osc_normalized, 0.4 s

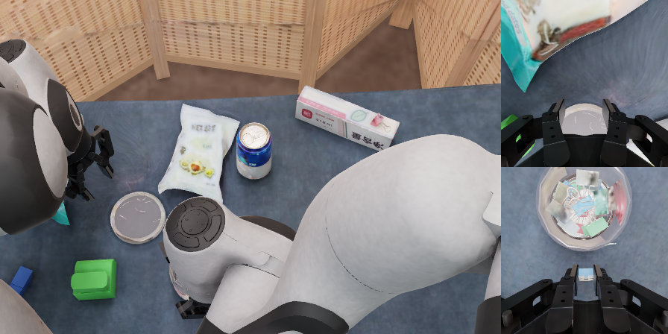R 198 88 74, -2 -5 -100, 47 -88 3, 18. L 431 311 63, -12 -17 -98, 81 -59 1, 46. Camera -51 50 1017, 47 -2 -88, -4 -100 0

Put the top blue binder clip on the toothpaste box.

[0.198, -0.284, 0.100, -0.144, 0.100, 0.099, 0.82, 0.000, 0.000, 0.000, 0.000, 0.000, 0.000, -0.08]
